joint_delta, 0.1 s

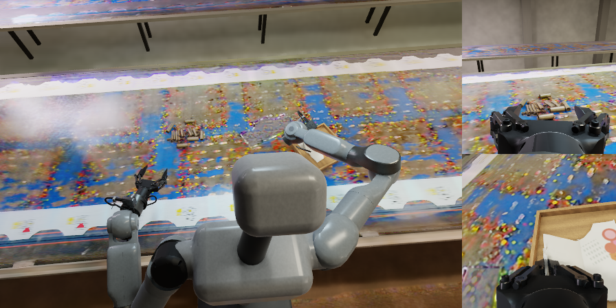R joints 31 41 -82 87 148 29 66, 648 -392 61, 51 -45 -74, -83 -50 -26, 9. L joints 99 -57 -74 -134 -42 34 20, 417 344 214, 94 -23 -25, -24 -97 0, 89. Camera -156 43 1164, 54 -2 -84, -7 -100 -2

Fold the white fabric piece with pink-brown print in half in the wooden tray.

R475501523492483496503491
